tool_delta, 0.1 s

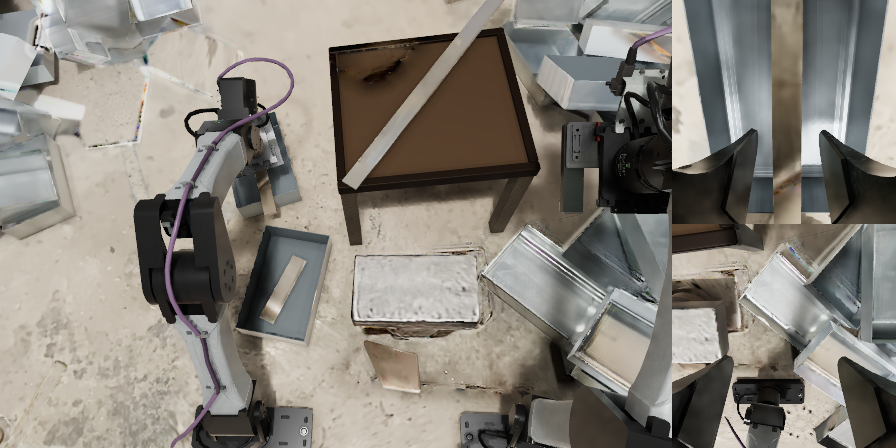R 278 568 272, 3 89 45, 100 0 -6, 87. L -237 828 507, -14 86 49, 96 1 27, 51. Camera 884, -9 91 41, 100 10 0

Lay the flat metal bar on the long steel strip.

R500500500 L503500506499502500495
